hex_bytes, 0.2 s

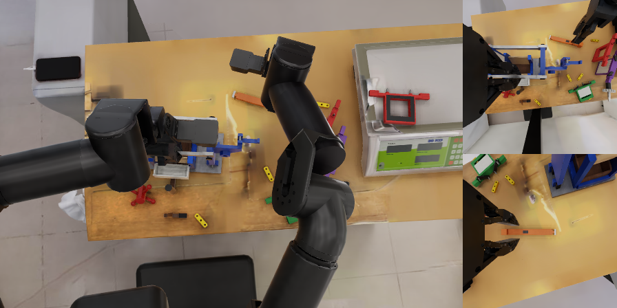R 119 1056 378, 1 100 0, 30 0 95, 36. L -133 925 203, 10 99 -1, -7 0 -100, 8. Camera 1113, 0 98 21, 100 0 0

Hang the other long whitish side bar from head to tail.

800800800800800800A8480080D7FC7F47FE7FEFFF
